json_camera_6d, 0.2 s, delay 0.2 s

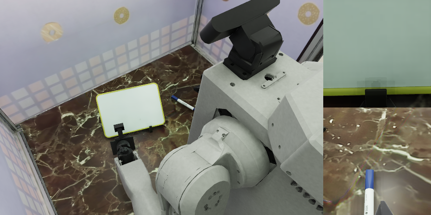R 168 -90 1174, -70 -15 70, 61 -64 47, 0. L -194 149 1147, -24 -26 93, 96 -22 19, 13. Camera 1030, 2 -59 -80
{"right": {"position": [0.168, -0.090, 1.174], "rotation": [-0.374, -0.756, -0.537, 0.608, -0.638, 0.473], "gripper": 0.000}, "left": {"position": [-0.194, 0.149, 1.147], "rotation": [-0.156, -0.941, -0.300, 0.957, -0.219, 0.189], "gripper": 0.013}}

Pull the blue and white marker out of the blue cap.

{"right": {"position": [0.166, -0.076, 1.189], "rotation": [-0.404, -0.761, -0.508, 0.603, -0.639, 0.478], "gripper": 0.042}, "left": {"position": [-0.194, 0.149, 1.146], "rotation": [-0.155, -0.941, -0.301, 0.957, -0.218, 0.189], "gripper": 0.000}}
